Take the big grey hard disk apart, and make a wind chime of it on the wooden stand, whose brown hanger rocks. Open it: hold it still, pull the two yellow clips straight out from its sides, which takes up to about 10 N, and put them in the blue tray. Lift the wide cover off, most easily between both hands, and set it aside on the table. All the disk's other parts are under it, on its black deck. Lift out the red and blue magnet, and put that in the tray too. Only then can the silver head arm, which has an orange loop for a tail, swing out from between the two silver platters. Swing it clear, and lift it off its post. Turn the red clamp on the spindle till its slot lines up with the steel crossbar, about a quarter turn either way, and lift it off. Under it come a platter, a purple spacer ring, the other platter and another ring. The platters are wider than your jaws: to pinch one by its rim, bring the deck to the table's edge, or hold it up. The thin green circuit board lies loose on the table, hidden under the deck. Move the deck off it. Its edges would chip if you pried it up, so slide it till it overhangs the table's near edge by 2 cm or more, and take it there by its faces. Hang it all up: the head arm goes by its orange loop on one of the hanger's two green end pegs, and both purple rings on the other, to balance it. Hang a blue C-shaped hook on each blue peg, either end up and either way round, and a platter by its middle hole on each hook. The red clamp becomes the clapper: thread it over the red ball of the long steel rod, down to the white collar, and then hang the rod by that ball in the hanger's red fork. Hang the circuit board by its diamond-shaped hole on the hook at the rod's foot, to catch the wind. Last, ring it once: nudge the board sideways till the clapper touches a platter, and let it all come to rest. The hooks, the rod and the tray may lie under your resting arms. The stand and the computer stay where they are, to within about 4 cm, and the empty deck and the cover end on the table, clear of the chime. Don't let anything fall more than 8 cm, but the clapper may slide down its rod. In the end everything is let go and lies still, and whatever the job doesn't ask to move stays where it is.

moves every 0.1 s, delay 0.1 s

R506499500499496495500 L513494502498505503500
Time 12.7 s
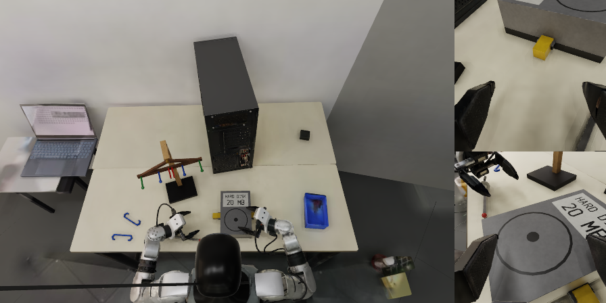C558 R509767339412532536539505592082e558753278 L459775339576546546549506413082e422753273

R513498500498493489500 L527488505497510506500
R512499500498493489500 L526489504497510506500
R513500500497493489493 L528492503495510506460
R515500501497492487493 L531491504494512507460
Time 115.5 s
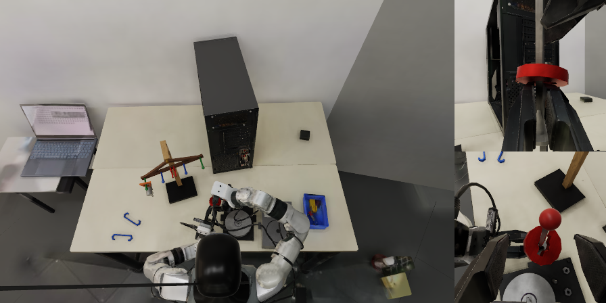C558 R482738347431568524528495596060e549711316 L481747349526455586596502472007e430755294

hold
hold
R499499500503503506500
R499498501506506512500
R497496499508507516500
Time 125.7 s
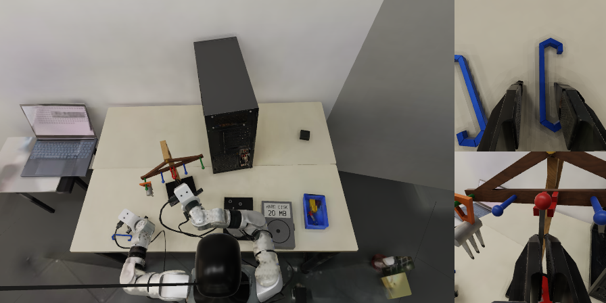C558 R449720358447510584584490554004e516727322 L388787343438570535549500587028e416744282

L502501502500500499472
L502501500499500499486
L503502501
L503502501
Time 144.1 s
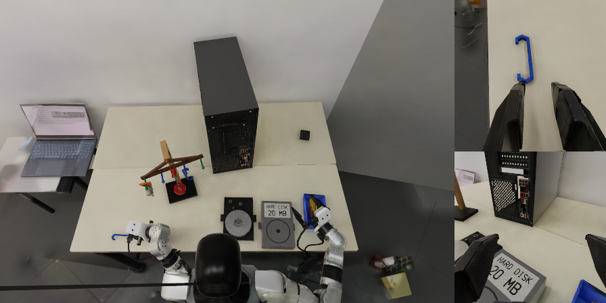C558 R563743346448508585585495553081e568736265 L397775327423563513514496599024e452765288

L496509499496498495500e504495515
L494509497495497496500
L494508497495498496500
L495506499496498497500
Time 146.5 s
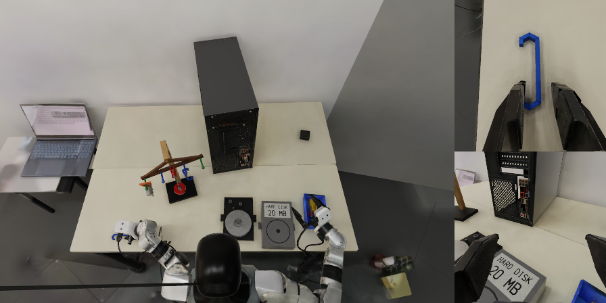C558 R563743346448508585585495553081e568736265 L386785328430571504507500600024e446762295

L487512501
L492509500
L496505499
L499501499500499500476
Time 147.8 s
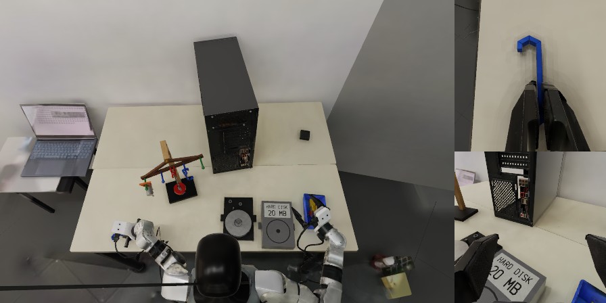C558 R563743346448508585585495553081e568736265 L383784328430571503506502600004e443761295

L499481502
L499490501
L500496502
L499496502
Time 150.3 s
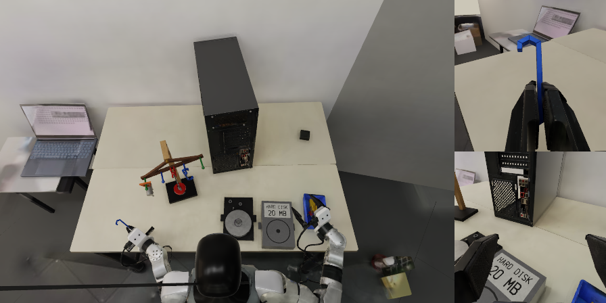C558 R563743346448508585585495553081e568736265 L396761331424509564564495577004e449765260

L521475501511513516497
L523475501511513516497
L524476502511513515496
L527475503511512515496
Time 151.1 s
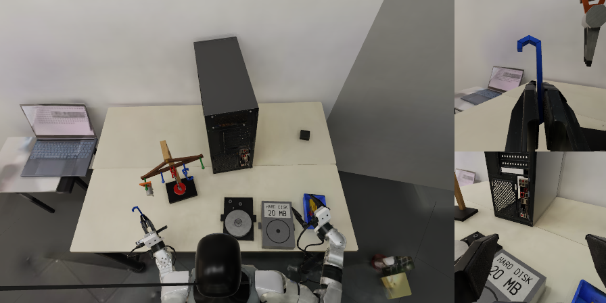C558 R563743346448508585585495553081e568736265 L417742337454464581588498548004e450764256

L538470509513511514496
L540469511514510514497
L542469513514509513497
L545468515514509513496
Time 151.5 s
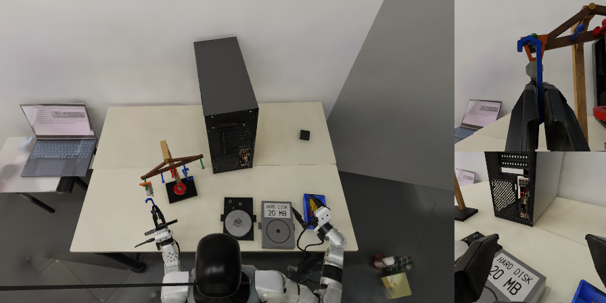C558 R563743346448508585585495553081e568736265 L432729341473443577594503535004e450766263

L546468516514508513496
L529482511509504508496
L512497505502501504497
L500505501
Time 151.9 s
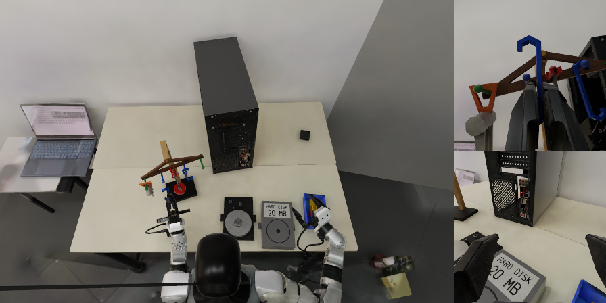C558 R563743346448508585585495553081e568736265 L444720346486430570596509527004e450767271

L498504500
L497504500
L497504499
L498503499
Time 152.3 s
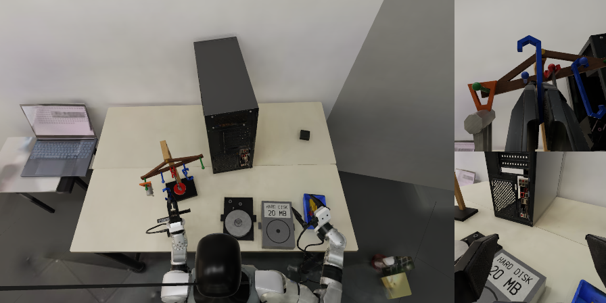C558 R563743346448508585585495553081e568736265 L444720346486431571596509528004e450767271

L498502500
L499500500
hold
hold
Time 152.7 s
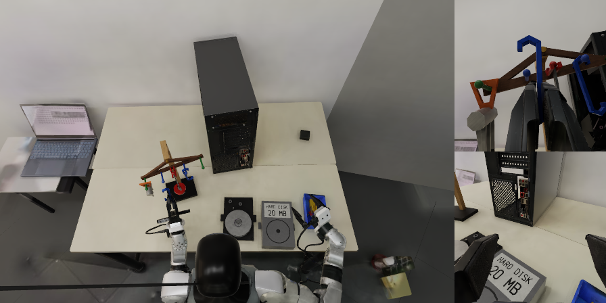C558 R563743346448508585585495553081e568736265 L443721346486431571595510528004e450767272

hold
L498500508500497501496
L495500517500495502496
L493501523500496501497
L492503524
L491503523
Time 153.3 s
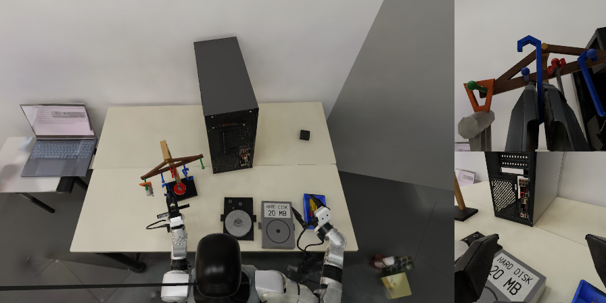C558 R563743346448508585585495553081e568736265 L442720352485430570594512532004e449767277

L491502521
L492502515
L491502510
L490501507
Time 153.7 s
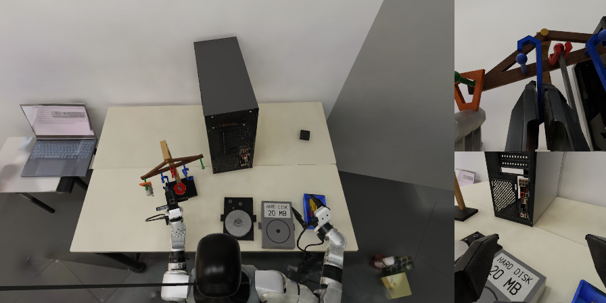C558 R563743346448508585585495553081e568736265 L440721358485431571594512532004e447766283

L491499505
L495502503
L497504501
L498504501
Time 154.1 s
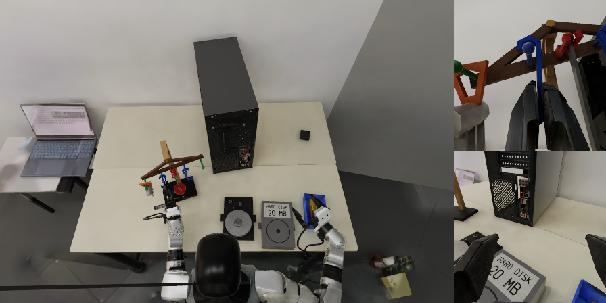C558 R563743346448508585585495553081e568736265 L438723359484431571594512532004e446765284

L498505500
L498506500
L498505500
L499502500
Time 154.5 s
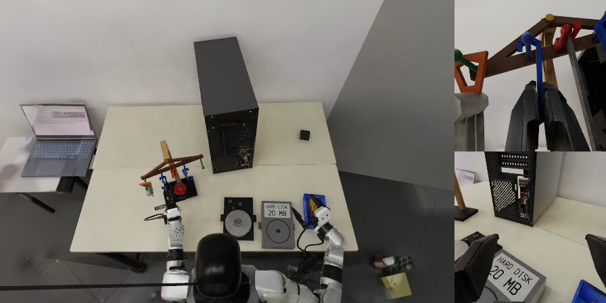C558 R563743346448508585585495553081e568736265 L438725359484431571594511532004e446765284

hold
hold
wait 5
L499501501499500500520
L499500501499500500521
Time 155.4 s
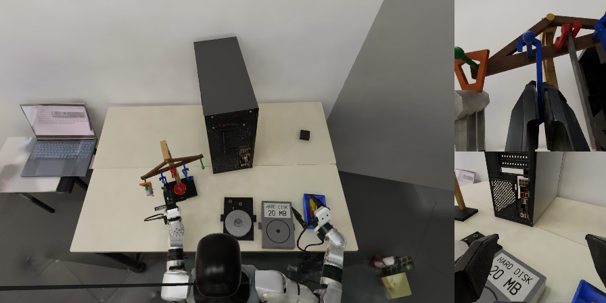C558 R563743346448508585585495553081e568736265 L438725359484431571594511532009e446765284

L500499500500500500515
L501498499
L501498498
L501498499
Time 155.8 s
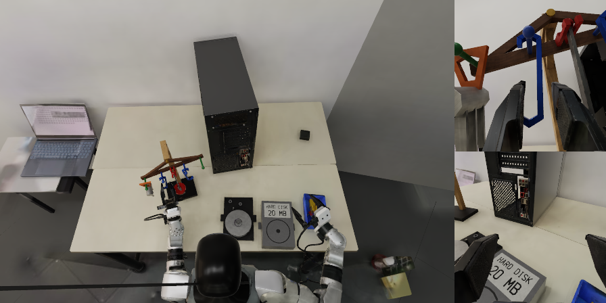C558 R563743346448508585585495553081e568736265 L437726360484432571594512533024e446765284

hold
L503504486
L506508473
L512510468498503502500
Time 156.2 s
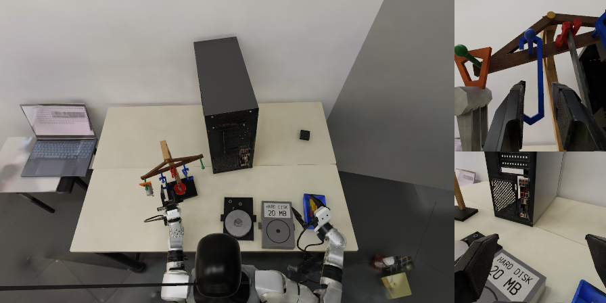C558 R563743346448508585585495553081e568736265 L438728355483432572594511533024e447766279

L517509471496506504500
L520510482492510507500
L521510491488512508500
L521512497486513508500
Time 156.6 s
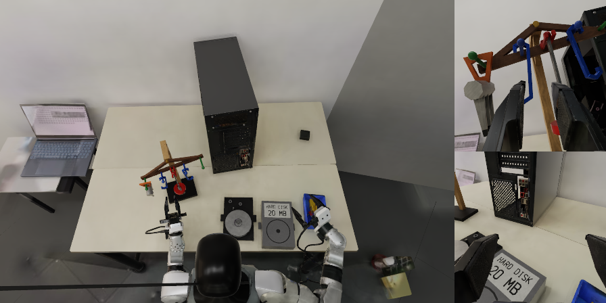C558 R563743346448508585585495553081e568736265 L444731347497438578595522521024e446766268

L520513498485512508500
L520514499484512508500
L519514499484512508500
L519515498484513508509
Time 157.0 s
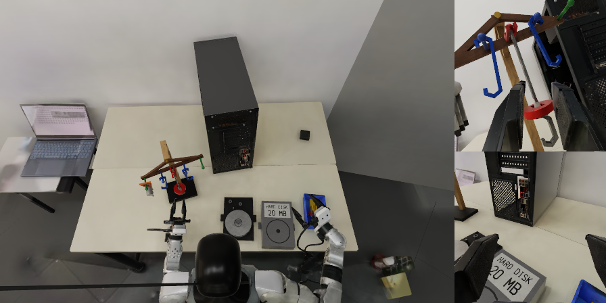C558 R563743346448508585585495553081e568736265 L452736347516454587594535501024e441764263

L518516498484513508509
L518516498484512508506
L518516498483512508500
L517516497483512509500
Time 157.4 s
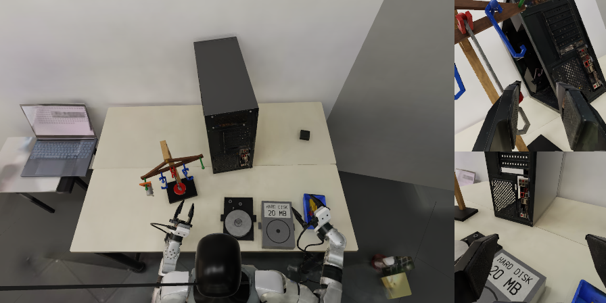C558 R563743346448508585585495553081e568736265 L459740346536473589587544479033e435761261

L517517497483512509500
L517517497483511508500
L517517497483511508500
L517516497484511509500
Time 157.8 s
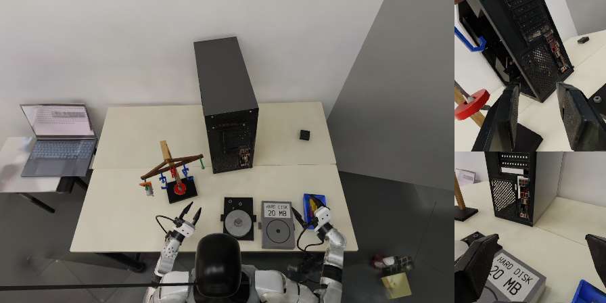C558 R563743346448508585585495553081e568736265 L466745345552495585576548456033e430758263

L517517497483512509500
L517517497483512509500
L516517496483511509500
L516518496483511509500
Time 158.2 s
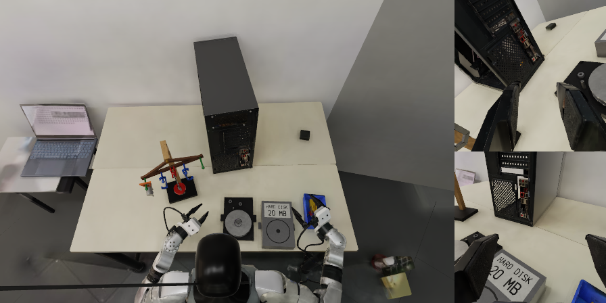C558 R563743346448508585585495553081e568736265 L474750343565517575561547436033e425756271

L516518496482511509500
L515519496482511510500
L515519496482510510500
L514520496482510510500
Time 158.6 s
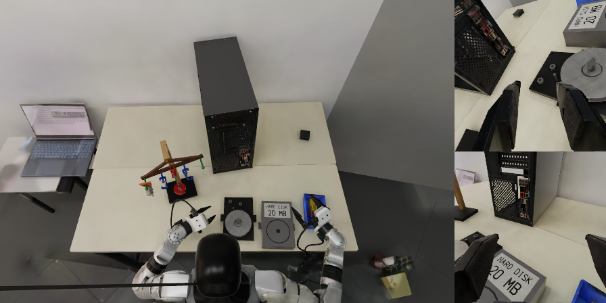C558 R563743346448508585585495553081e568736265 L481754342572537558544541420033e423752282

L514520497482510510500
L512521498482510510500
L513520498482510510500
L513520498482510511500
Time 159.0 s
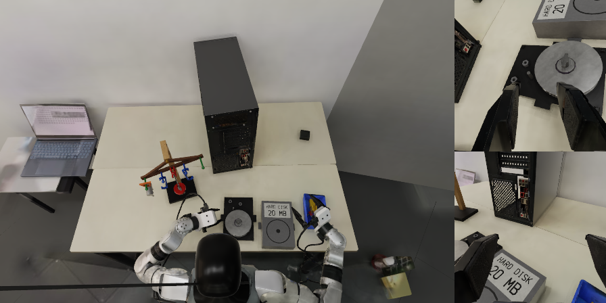C558 R563743346448508585585495553081e568736265 L488759340574556537525529408033e425748295

L513519498482510511500
L506514500487505507500
L505511501489503506500
L507508502490504505500
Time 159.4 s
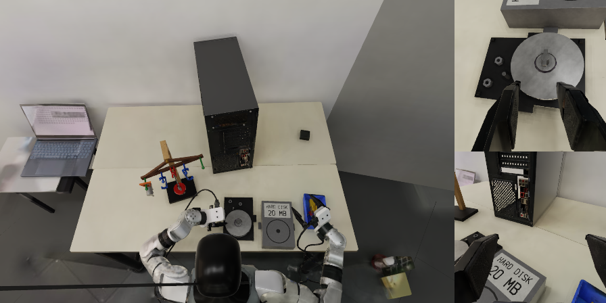C558 R563743346448508585585495553081e568736265 L493765338571568518511515402033e429744304

L508506503491505505500
L503506503493502503500
L503503504495501502500
L505501505495502502500
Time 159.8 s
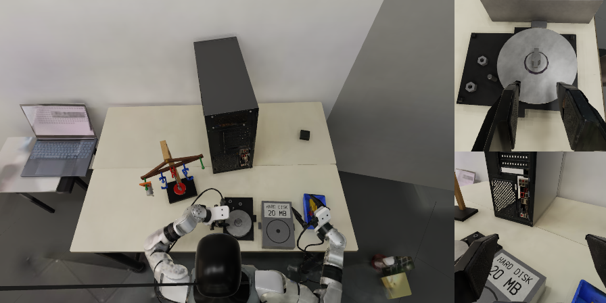C558 R563743346448508585585495553081e568736265 L495768337567574507504506400033e432742309

L506500505495502503500
L505501505495502503500
L505502505495502503500
L503501506496501502500
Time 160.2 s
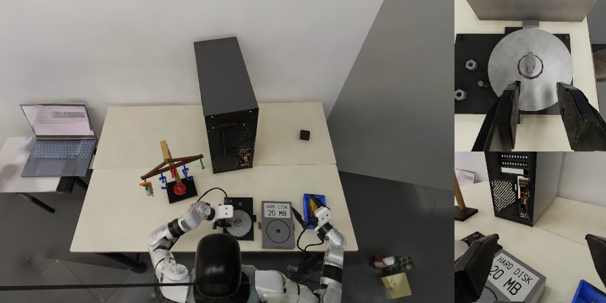C558 R563743346448508585585495553081e568736265 L497769336564577499498501400033e434741311

L501498506
L500496507
L500494507501498498500
L500494508502498498500
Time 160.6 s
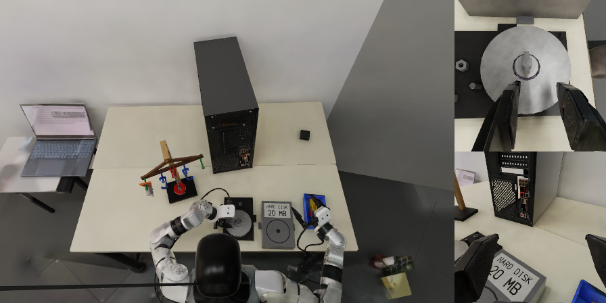C558 R563743346448508585585495553081e568736265 L498771336562578495496496400033e436740313

L500493508502498498500
L500495507502498499500
L500497505
L500498503
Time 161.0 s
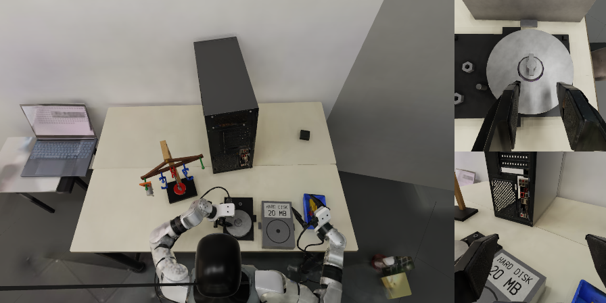C558 R563743346448508585585495553081e568736265 L498769337564577496497498400033e436740313

L500499502
hold
hold
hold
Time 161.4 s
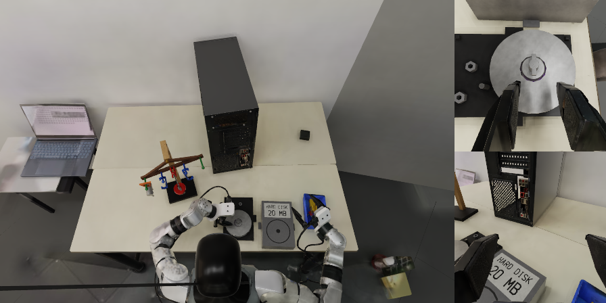C558 R563743346448508585585495553081e568736265 L498769338564577497497498400033e437740313

hold
L506505501502499500500
L511510503503499501500
L512514502
L508516501
L508514500
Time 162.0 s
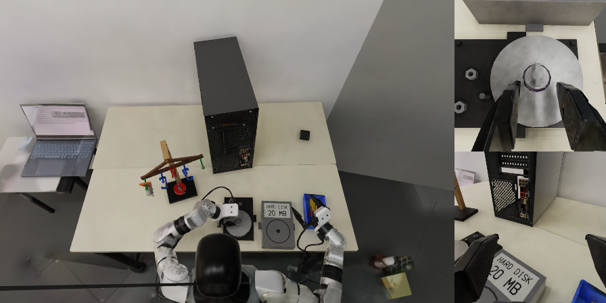C558 R563743346448508585585495553081e568736265 L502772338563577500498501400033e439742313

L508515499
L505511499
L502507499
L500503499500500500467
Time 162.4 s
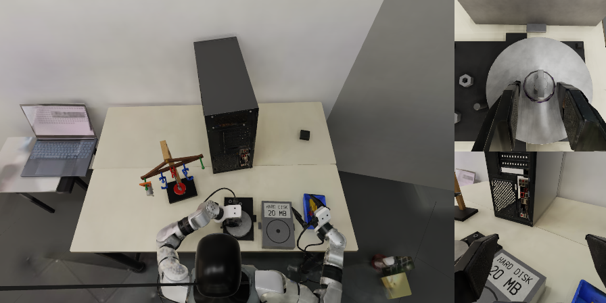C558 R563743346448508585585495553081e568736265 L504775339563578500498501400033e441743313

L500502498500500500467
L500502498500500500481
L500502498500500500489
L500502498500500500489
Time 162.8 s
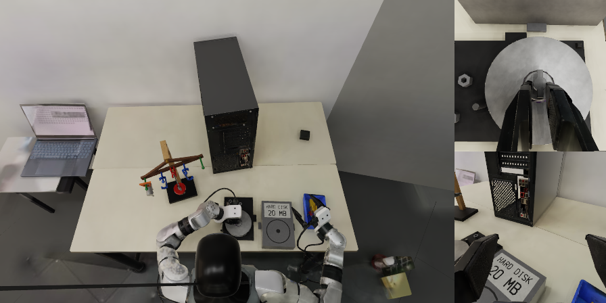C558 R563743346448508585585495553081e568736265 L504775339563578500498501400012e441743313

L500502498500500500489
L500496499
L500490499
L500484498
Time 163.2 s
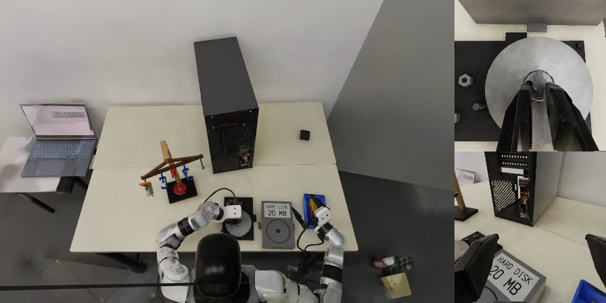C558 R563743346448508585585495553081e568736265 L504775338562578501499502400012e441743313

L501479499
L504481500501502498490
L505486500501502497490
L504491500501502497490
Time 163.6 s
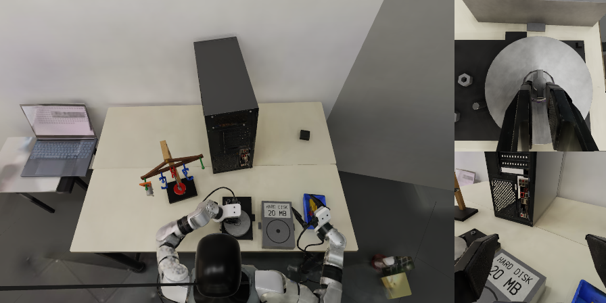C558 R563743346448508585585495553081e568736265 L503772338561579500500500400012e441741314

L505491500501502497490
L505491500502502498490
L505492500502502498490
L504493500501502498490
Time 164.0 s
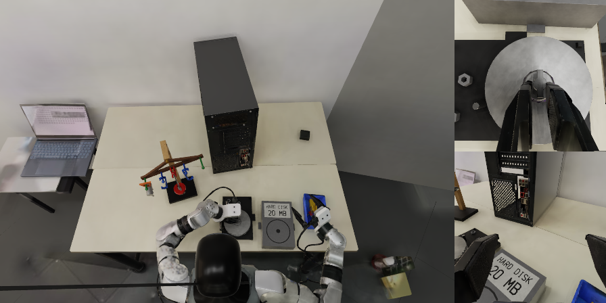C558 R563743346448508585585495553081e568736265 L503771338562579500500500400012e441741314

L503495500
L502497501
hold
hold
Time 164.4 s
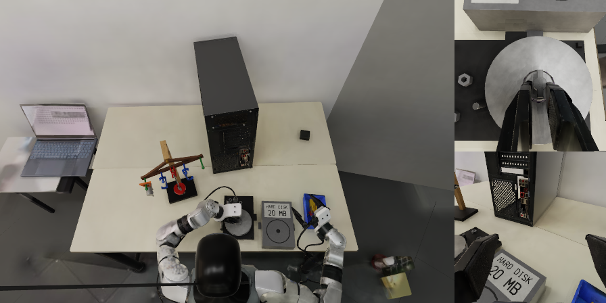C558 R563743346448508585585495553081e568736265 L504770338563578499498501400012e441741315

hold
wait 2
L485500498500494500490
L470500497500487500490
L474500496500489500490
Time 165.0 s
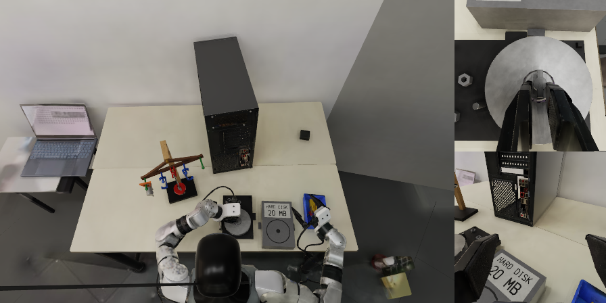C558 R563743346448508585585495553081e568736265 L499770338563578504505501400012e438741313

L474498495500489499490
L470498495500487499490
L473500496500488500490
L473499496500488500490
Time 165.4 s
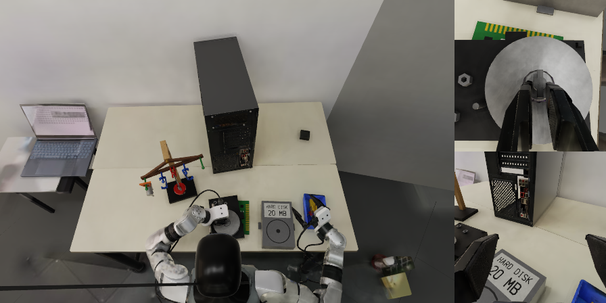C558 R563743346448508585585495553081e568736265 L489770337561578513521500402012e431744306

L470498495501487499490
L473501496500489500490
L472500497500488500490
L469499496500487500490
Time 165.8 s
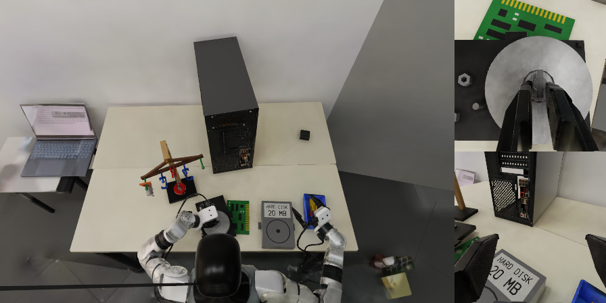C558 R563743346448508585585495553081e568736265 L481769336560577522533501406012e425745300

L472502496499488501490
L471500497500488501490
L468500495500486500490
L472502495499489501490
